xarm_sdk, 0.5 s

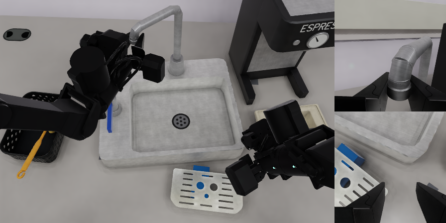R 241 -188 92, 32 26 -91, 54 -84 -5, 40. L 468 82 252, 94 -34 -2, -34 -94 0, 22. Camera -4 -6 710, 52 2 -85, 4 -100 0
right.set_servo_cartesian([241.3, -187.9, 92.1, -177.2, -24.2, 31.8])
right.set_gripper_position(427)
left.set_servo_cartesian([468.3, 81.7, 251.9, -176.4, -88.9, -23.3])
left.set_gripper_position(234)

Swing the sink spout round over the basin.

right.set_servo_cartesian([271.2, -245.4, 96.6, -178.1, -30.5, 54.5])
right.set_gripper_position(435)
left.set_servo_cartesian([439.3, 45.2, 251.0, -176.7, -89.0, -26.5])
left.set_gripper_position(177)
